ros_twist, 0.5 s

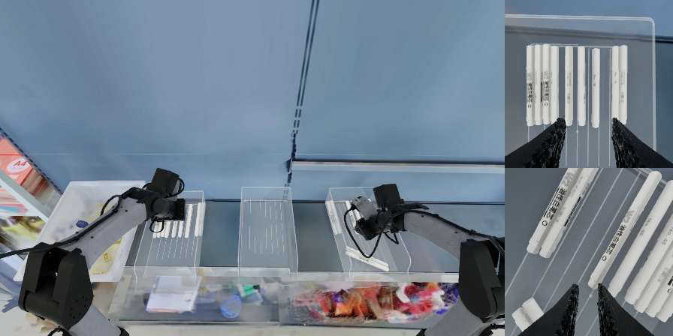R 375 -326 51, 31 19 -93, 52 -86 0, 20. L 390 305 119, 41 -3 -91, 4 -100 5, 44. Camera -67 38 890, 65 1 -76, 1 -100 -1

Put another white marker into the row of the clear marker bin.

right_twist: {linear: {x: -0.069, y: 0.000, z: -0.006}, angular: {x: -0.03, y: -0.09, z: 0.53}}
right_gripper: {position: 0.019}
left_twist: {linear: {x: -0.070, y: 0.014, z: 0.042}, angular: {x: 0.04, y: 0.01, z: 0.00}}
left_gripper: {position: 0.045}
